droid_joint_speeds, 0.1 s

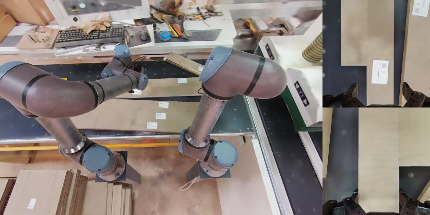R joints 65 -73 125 -141 -89 66, 479 -360 8, -1 0 -100, 100 -1 -1, 77. L joints 63 -80 120 -130 -90 -117, 482 176 74, 0 0 -100, -100 0 0, 87. Camera -154 -8 975, 47 0 -88, -3 -100 -2

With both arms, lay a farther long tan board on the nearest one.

[0.09, 0.00, 0.02, -0.02, 0.00, 0.09, 0.12, -0.01, 0.23, 0.12, -0.35, 0.00, -0.01, 0.00]
